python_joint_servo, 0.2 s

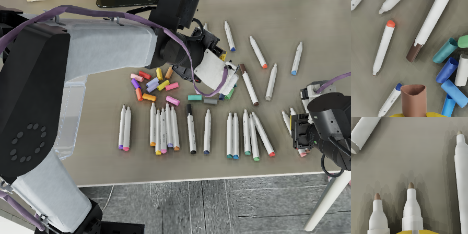R joints 46 94 25 24 25 24, 288 -113 24, 75 16 -64, 20 -98 -1, 3. L joints -25 95 57 -10 21 102, 365 79 115, 43 -58 -69, -54 46 -71, 10. Camera -79 110 606, 52 8 -85, 8 -100 -4
right.servo_j([0.806, 1.643, 0.444, 0.413, 0.445, 0.419])
right.gripper.move(0.003)
left.servo_j([-0.431, 1.664, 0.997, -0.167, 0.359, 1.774])
left.gripper.move(0.010)

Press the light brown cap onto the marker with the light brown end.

right.servo_j([0.848, 1.554, 0.358, 0.359, 0.458, 0.459])
left.gripper.move(0.000)
